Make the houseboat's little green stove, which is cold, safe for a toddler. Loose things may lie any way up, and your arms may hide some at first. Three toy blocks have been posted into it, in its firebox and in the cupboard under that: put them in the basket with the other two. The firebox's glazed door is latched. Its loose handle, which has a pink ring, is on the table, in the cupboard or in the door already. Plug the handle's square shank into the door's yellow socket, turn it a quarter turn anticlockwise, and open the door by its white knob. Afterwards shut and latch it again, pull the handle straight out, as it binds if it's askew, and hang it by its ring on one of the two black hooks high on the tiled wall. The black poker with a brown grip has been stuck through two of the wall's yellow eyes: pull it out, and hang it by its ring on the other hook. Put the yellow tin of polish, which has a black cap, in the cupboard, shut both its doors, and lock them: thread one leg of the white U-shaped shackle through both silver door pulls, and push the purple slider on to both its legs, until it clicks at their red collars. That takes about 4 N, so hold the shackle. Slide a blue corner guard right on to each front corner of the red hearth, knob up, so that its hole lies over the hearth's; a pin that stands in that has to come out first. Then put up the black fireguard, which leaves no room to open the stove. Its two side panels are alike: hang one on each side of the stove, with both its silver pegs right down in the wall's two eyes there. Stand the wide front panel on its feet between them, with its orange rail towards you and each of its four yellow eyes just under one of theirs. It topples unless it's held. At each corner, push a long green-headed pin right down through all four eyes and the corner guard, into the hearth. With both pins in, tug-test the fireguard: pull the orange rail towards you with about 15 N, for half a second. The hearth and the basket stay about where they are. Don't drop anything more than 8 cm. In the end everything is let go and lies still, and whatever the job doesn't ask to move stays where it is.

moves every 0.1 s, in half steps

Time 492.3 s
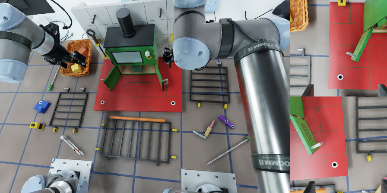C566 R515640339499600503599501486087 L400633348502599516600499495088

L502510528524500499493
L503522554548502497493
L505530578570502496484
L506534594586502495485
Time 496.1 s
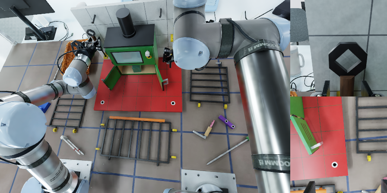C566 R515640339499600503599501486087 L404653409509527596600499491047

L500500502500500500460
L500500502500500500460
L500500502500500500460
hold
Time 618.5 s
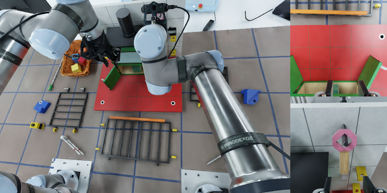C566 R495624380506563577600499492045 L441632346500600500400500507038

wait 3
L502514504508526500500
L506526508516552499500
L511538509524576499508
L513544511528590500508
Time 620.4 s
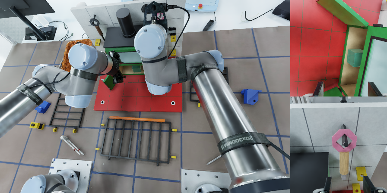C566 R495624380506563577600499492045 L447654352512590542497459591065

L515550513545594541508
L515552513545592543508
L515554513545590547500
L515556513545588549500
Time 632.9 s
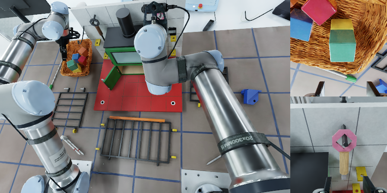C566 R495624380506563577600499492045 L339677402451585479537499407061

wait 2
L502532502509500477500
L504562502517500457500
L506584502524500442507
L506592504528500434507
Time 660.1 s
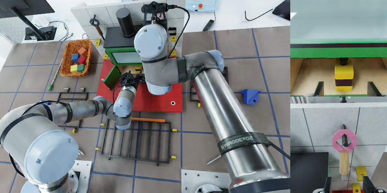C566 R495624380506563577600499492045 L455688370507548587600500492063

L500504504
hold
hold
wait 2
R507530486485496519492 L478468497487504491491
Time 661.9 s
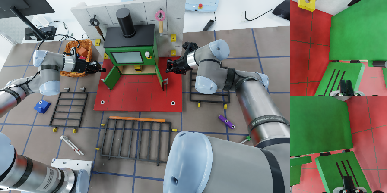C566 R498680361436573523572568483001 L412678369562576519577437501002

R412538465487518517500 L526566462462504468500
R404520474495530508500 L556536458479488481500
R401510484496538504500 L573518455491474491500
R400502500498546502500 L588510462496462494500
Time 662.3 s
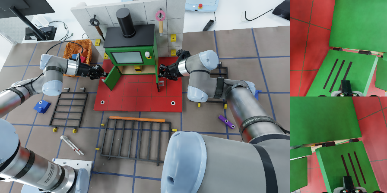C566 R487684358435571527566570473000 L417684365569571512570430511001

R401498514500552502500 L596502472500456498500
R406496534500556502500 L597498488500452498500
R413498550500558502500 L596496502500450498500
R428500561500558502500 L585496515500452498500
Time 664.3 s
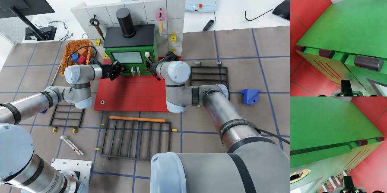C566 R475675365454571553547571447000 L440683372553571546553429546001

R502498496 L451436457
R502498498 L462448464
L472462474
L485478485
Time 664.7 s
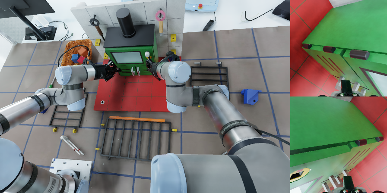C566 R475675365453571553547571447000 L435677368553571547553429546001

L491488491
L496494494
L498496496
hold
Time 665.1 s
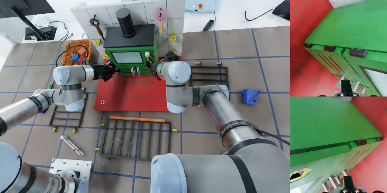C566 R475675365453571553547571447000 L434675368553571547553429546001

hold
hold
hold
hold
L473506482510518499514
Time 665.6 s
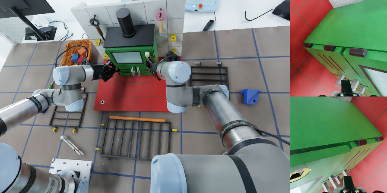C566 R475675365453571553547571447000 L434675367554570546553429546001

L446510463520534501500
L410514439534556502510
L385516421544570501509
L374518412548576501504
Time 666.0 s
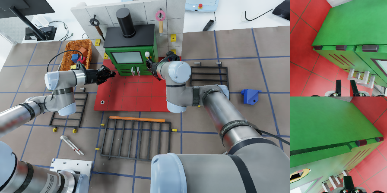C566 R475675365453571553547571447000 L425677361562566542561426526013

L372516410548578501500
L378514413548574499512
L383514417546572499512
L385514419546570499511
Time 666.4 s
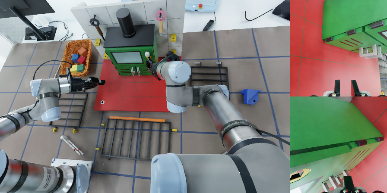C566 R475675365453571553547571447000 L410679351573560533565424492020

L385514417544570499510
L380514413546574499512
L374514410548576499511
L362514400552584499512
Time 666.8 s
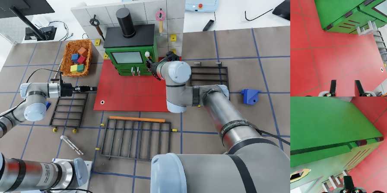C566 R475675365453571553547571447000 L398682343580556522560428465031

L349516391558592500511
L336518382562600500510
L326518373566608498510
L317520365568612498505
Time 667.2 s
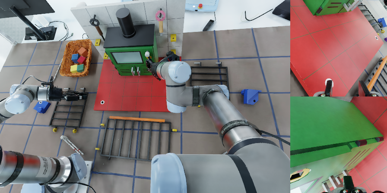C566 R475675365453571553547571447000 L383685333583555507546439436042

L313520361570616498505
L309520360570618498500
L309522362568618498500
L313522365566614498500
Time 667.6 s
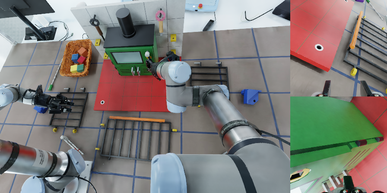C566 R475675365453571553547571447000 L362687318581557484510460409045

L322524375562608498500
L328524382558602498500
L333524388556598500500
L345524397552590501500
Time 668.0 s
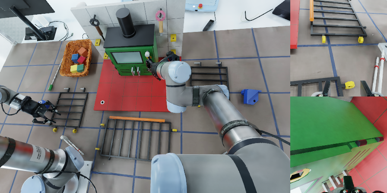C566 R475675365453571553547571447000 L341690303570563466469485406045

L356522405548584501500
L394516433534560502500
L431510454522540501500
L460506474512522501500
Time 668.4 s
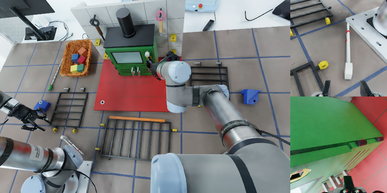C566 R475675365453571553547571447000 L327693294559570459444499417045

L481504487506512502500
L490502495502506502500
L496500496
L498500498
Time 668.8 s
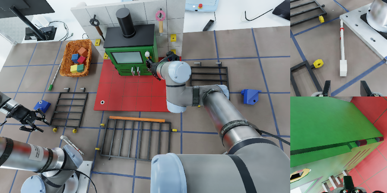C566 R475675365453571553547571447000 L326693293557571458441500419045

hold
hold
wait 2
L519522489
L537546476
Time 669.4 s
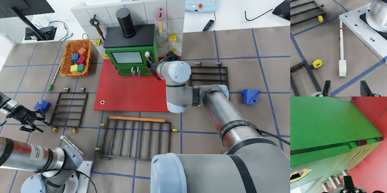C566 R475675365453571553547571447000 L326694292557571458441500419045

L558574458500498498500
L573594447
L575596445
L573592447
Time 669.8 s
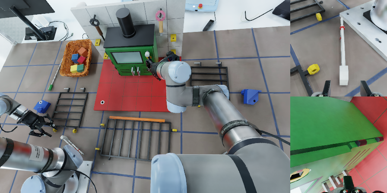C566 R475675365453571553547571447000 L334704287557570458441500419045

L565578454
L556568460
L542548469
L529534478
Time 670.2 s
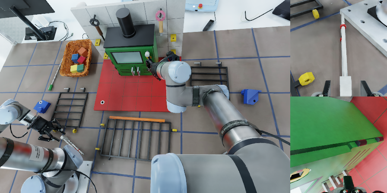C566 R475675365453571553547571447000 L341712282558570458441500419045

L517520487
L510512493
L506506498500500498460
L504504500500500498460
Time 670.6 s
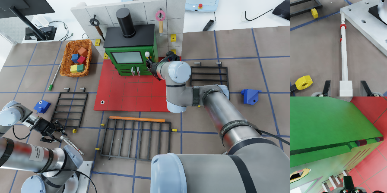C566 R475675365453571553547571447000 L342714280558570458441500419044

L502502500500500498460
hold
L500500500500500500472
L498500500500500500484
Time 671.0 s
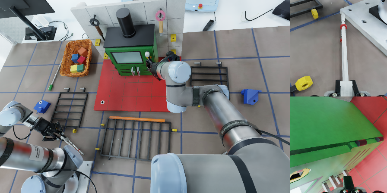C566 R475675365453571553547571447000 L342714280558570458441501419017

L498500500500500500484
L498500500500500500484
R527508482492486493514 L498472500
R554518465485470485506 L498444500
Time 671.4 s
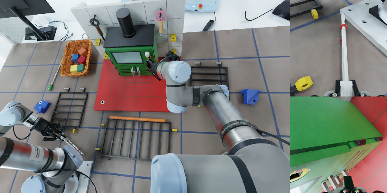C566 R476676364453572552548570447000 L343713280558570458441501419017

R587528444475450478514 L500416504502496504490
R612532429468436472514 L502396508506494508490
R631536416462426466511 L522390537521478521490
R640538407458420465515 L540388564536464534490
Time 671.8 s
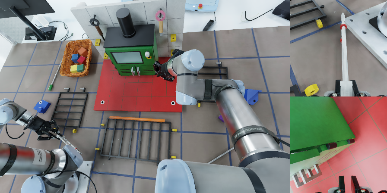C566 R488680357453583530568556453013 L343702282557573463444501417017

R648538401456416463517 L569402604552454537490
R652538398456414463516 L592414630562448534490
R656538396454412463517 L608434654568450526490
R658542396454412463516 L619448667569454516490
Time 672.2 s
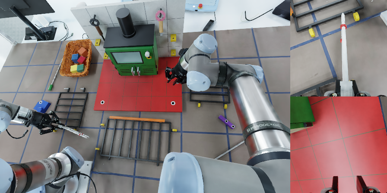C566 R506685345462593499589536472029 L353692297550586493461515409017

R658542396453410461517 L625462675568462506490
R660542398453410461516 L629470678566468498490
R660540400453410461509 L633478678563474488490
R660540402453412461508 L635482678561480482490
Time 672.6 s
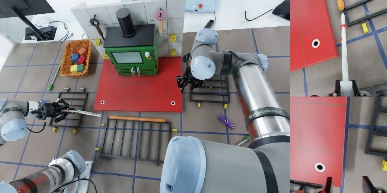C566 R525691332484594471599517503045 L368689318548584524474540412017

R660540404453412461500 L635486674559486476490
R660540406453412459500 L635490670556492472490
R661540408453412459500 L635490666554498469490
R660540406451412459500 L634492662552502467490
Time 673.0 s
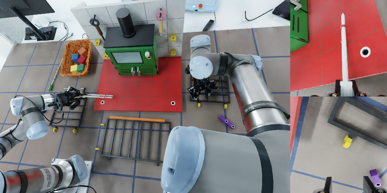C566 R545696321515587453593504536046 L383688340555570545483562424017

R651538412455418461500 L634490660550508463490
R639534421458424465500 L632488660548514459490
R601526444468444474500 L624486649544520459490
R566516464479464483500 L615484637540522461490
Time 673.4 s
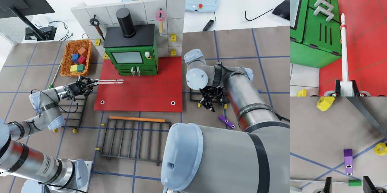C566 R561700311542574448578500563046 L399687360567550555492578438017

R535510480487480491500 L584488599528518472490
R517506491494490496500 L556492563519514481490
R508504496498494498500 L530496534511508489490
R504504498 L515498517506504494490
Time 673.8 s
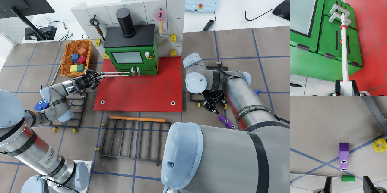C566 R564700309548571448573500568046 L407686369575538555496584447017

L507498510
L502498506
hold
hold
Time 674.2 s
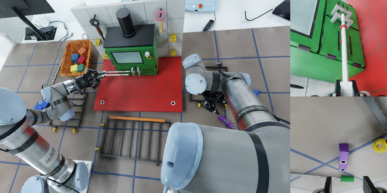C566 R565701309548571449573500569046 L408686370575537555497585447017

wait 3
L504500498
L508500500
L518498499
L528498498
L542498497
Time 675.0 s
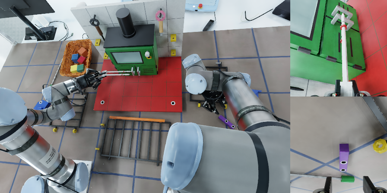C566 R565701309548571449573500568046 L409685370575537555497585447017

L552500497
L562502494
L570502494
L574502493
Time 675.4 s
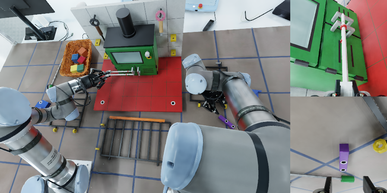C566 R565701309548571449573500568046 L416685369575537555497585447017

L578502495
L580500495
L580500495
L576500493
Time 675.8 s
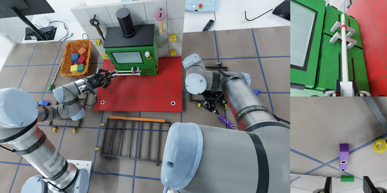C566 R565701309548571449573500568046 L426685369575537555497585447017

L572502492
L558502492
L548502491
L532502494
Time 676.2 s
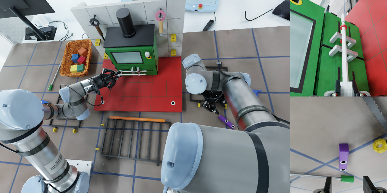C566 R565701309548571449573500568046 L433685368575537555497585447017

L520502497
L510502497
L506502500
hold
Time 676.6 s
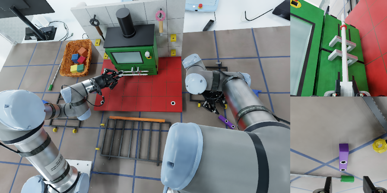C566 R565701309548571449573500568046 L435685367575537555497585447017

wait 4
R511518487
R524536472
R541558455500502498500
R552578441
R552578441
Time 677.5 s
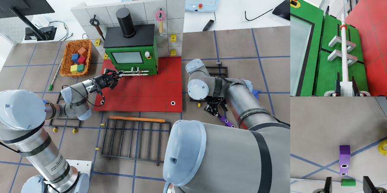C566 R569706305548571449573499568046 L435686367575537555497585447017

R549572445
R541562453
R538554460
R528540470
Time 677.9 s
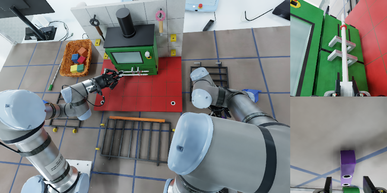C566 R574714299548571449573499568046 L435686367575537555497585447017

R519530479
R511518487
R505510492
R504506496500500500460
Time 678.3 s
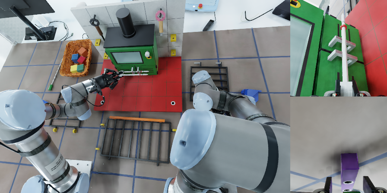C566 R576717297548571449574499568046 L435686367575537555497585447017

R502504498500500500460
R502504498500500500460
hold
R502502500498500500467
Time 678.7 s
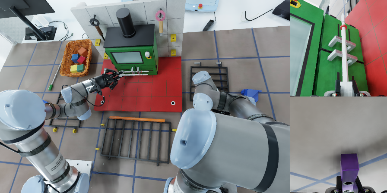C566 R576717297549571449573499568018 L435686367575537555497585447017

R502502500500500500481
R500502500500500500482
R500502500500500500482
hold
R498472500
R498444500
R494418502502496504490
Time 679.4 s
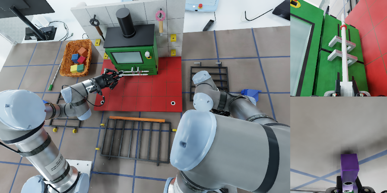C566 R576715296549570448573499568018 L435686367575537555497585447017

R492398506508492505490
R473394522525476518490
R454396535540462530490
R425408553555448539490
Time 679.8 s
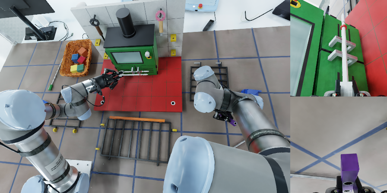C566 R574703298547578458568498573018 L435686367575537555497585447017

R404416568563440544490
R381428584567436546490
R366436595569432548490
R348444606571432548490
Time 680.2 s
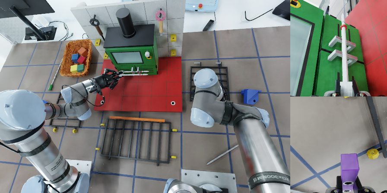C566 R561695308537593493549488586018 L435686367575537555497585447017

R335450613571432550490
R323458619571432548490
R317462622571434548490
R311466624569434546490
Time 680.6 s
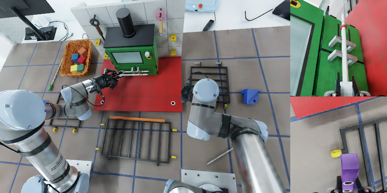C566 R540690322514595528528469591018 L435686367575537555497585447017

R309470624567436546490
R309474622565436546490
R307476620565438546490
R307476620565438546490
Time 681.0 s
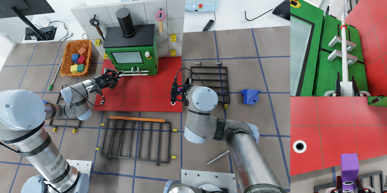C566 R518687337486583553513448584018 L435686367575537555497585447017

R307476618565438546490
R309474616565436546490
R309470616567436546490
R324470605563438544490
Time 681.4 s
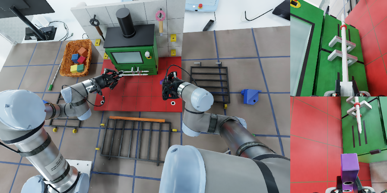C566 R495684353456561566505428570018 L435686367575537555497585447017

R337470592559442542490
R382478564542458531490
R422486539527472520490
R455492519515484511490
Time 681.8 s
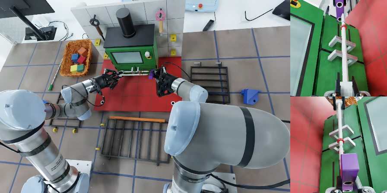C566 R480682362436540565504417555018 L435686367575537555497585447017

R477496509508492505490
R488498503504496502490
R494498502
R496498500
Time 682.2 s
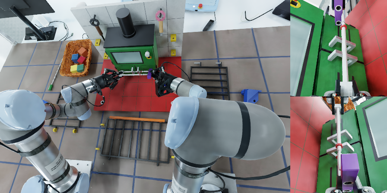C566 R478681362434537565504415553018 L435686367575537555497585447017

hold
hold
hold
hold
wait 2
